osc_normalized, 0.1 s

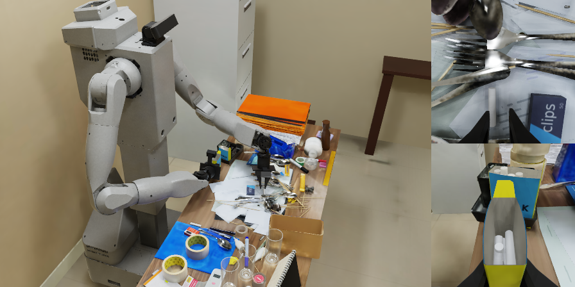R 320 114 39, 0 96 -29, 100 0 0, 25. L 579 31 47, 11 -32 -94, -94 -34 1, 19. Camera 890 -1451 1310, -28 78 -56, 94 34 0

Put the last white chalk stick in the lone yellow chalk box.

[0.000, 0.000, 0.000, 0.000, 0.000, 0.000, 0.51, -0.008, -0.011, -0.010, 0.000, 0.000, 0.000, 0.61]
